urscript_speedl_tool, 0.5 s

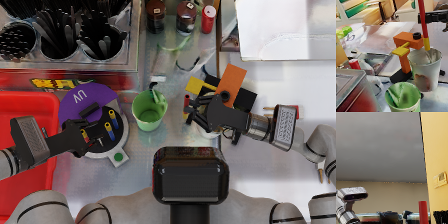R 48 938 339, -94 -25 21, 22 1 98, 11. L -173 1003 300, 71 53 47, 41 24 -88, 27. Camera 1220, 0 95 33, 100 0 0

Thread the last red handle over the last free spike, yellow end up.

speedl(in_tool([0.000, 0.000, 0.000, 0.00, 0.00, 0.00]), a=5) # right
rq_move(255) # right
speedl(in_tool([0.091, 0.069, 0.082, 0.17, 0.59, -0.24]), a=5) # left
rq_move(145) # left
